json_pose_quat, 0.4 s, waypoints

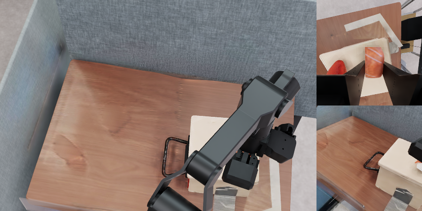R 294 -158 137, 1 0 -100, -98 18 -1, 25. Camera -189 -60 1107, 51 9 -86, 17 -98 0
{"arm": {"position": [0.294, -0.158, 0.137], "rotation": [0.003, -0.641, 0.767, -0.001], "gripper": 0.025}}

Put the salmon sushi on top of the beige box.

{"arm": {"position": [0.294, -0.158, 0.128], "rotation": [0.002, -0.641, 0.768, 0.000], "gripper": 0.057}}
